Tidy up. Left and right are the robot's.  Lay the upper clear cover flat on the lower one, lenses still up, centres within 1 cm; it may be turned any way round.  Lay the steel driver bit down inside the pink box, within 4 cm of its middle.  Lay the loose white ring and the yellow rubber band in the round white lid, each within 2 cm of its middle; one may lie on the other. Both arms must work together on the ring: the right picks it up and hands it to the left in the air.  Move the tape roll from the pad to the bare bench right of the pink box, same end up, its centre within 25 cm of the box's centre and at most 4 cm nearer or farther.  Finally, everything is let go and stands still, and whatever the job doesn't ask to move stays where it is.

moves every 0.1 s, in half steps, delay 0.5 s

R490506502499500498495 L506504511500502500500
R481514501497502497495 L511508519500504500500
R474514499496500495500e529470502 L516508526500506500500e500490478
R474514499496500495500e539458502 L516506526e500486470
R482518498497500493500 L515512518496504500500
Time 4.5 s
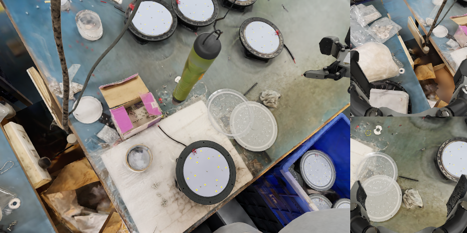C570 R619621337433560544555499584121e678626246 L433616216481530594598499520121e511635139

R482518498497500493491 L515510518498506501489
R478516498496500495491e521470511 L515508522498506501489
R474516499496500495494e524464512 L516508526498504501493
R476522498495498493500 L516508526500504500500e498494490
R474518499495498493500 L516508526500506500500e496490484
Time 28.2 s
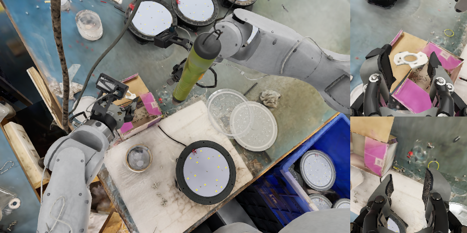C570 R527659329462592497561528574044e624596304 L493655312537543582591500459048e471616182

R516514498505500496500 L481508484498492501500
R518518497506500493500 L478508481497490499500
R520522497508502493500 L473510478497488499500
R518520497508502493500 L473510478498490501500
R520520497506500493500 L473510478498490501500
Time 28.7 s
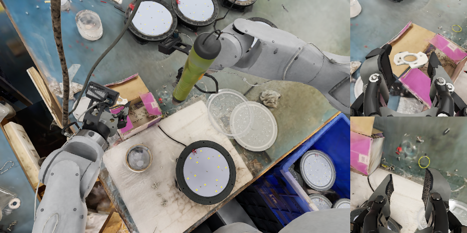C570 R531663329467594503563520575044e627596304 L487656308531544584594500466048e470616176

R518520497506500493500 L473508480498488501500
R516518498506502493500 L480508482498490501500e505508479
R511522496504500494500 L479512484500490500500e508510482
R507526497505500496500 L475518486500486500500
R505532496505500496500 L475520486498484501500
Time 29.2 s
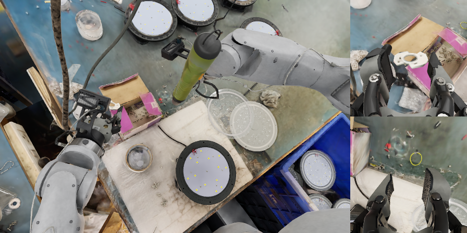C570 R536667329472595510565511575044e629597304 L481656303523544587597500474048e469615170

R504532494504500494500 L475518486498486501500
R504528494504502494500 L475518486500488500500
R499526496 L475522490500486500500
R494526496 L479528495500484500500
R494524496 L482528498500484500500
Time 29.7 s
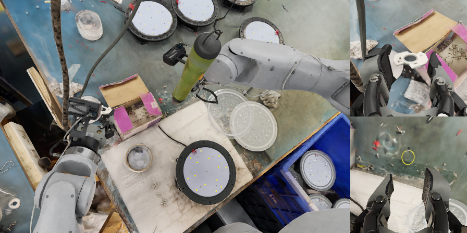C570 R539672330476596516566504575044e629598303 L476658300514544589599500485048e470617166

R494522496 L484528497500486500500
R492520496 L484526497500486500500
R497514497 L484524497500488500500
R499506496 L489522498500490500500
L486520497500490500500
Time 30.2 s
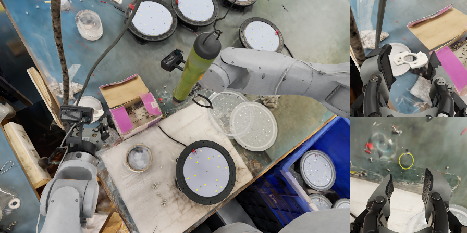C570 R539678329479596519567500575044e627600303 L470662299502543590600500497048e472618164

L489520498500490500500
L489518498498492501500
L493518498498494501500
L490516497500492500500
L492516496500494500500
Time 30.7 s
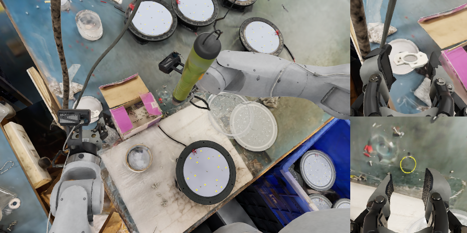C570 R538681329479596518567500575044e625601302 L467666299493542590600500508048e474621164

L494516496498494501500
L492514496498494501500
L495514498500494500500
L492516496500494500500
L492516496498494501500
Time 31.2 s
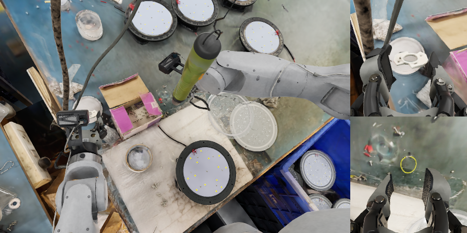C570 R538681329479596518566500575044e625602302 L465669300487541590599500514048e476623165

L490516497498494501500
L493514498500494500500
L492514496
L494514496498494501500
L494512496e513510500
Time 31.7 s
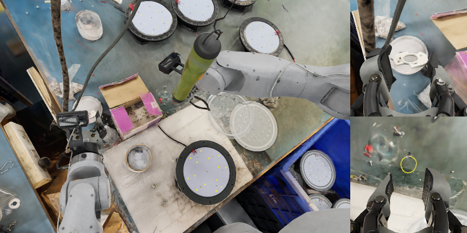C570 R538681329479596518566500575044e625602302 L463671300483541590598500519048e478624166

L500510496
L498508494
L499508496
L499506496
L499506496
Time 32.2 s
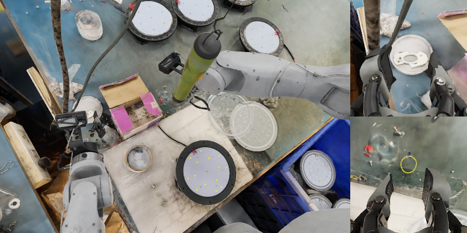C570 R538681329479596518566500575044e625602302 L461673300479540589597500523048e479625167

L499506496
L499504498
hold
hold
hold
R499508503 L497508510500500500504
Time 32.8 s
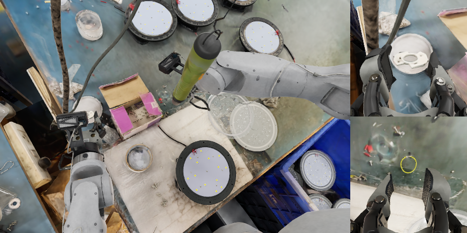C570 R538681329479596518566500575044e625602302 L462673300478541589597500524048e480626167

R497516503 L496516518
R497516503 L498508518
R496514501 L499506520
R497514503 L498510524
R497516503 L500512528
R497518503 L497512527
R494518502 L495512527
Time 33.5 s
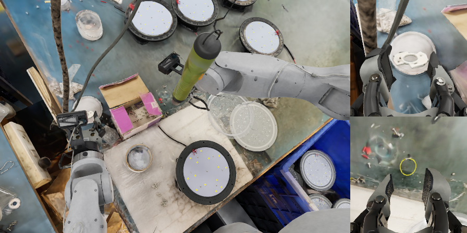C570 R537683329479596518566500575044e625602302 L461676301478542588597500524048e481627169

R496512501 L497506520
R498508501 L497502516
R499508503 L499502515
R499506503 L500500511
R500504500 L501498508
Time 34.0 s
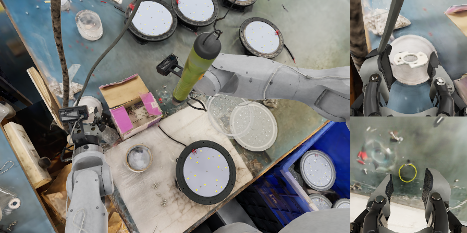C570 R537687330479596518566500575044e623604301 L460680306478542588597500524048e483628175

R502504499500500500494 L501496504502502499514
R504504499500500500494 L501496504502502499510
R504506499499500498488 L501496502501500502506
R504506500499500498488
R504504500501500497488
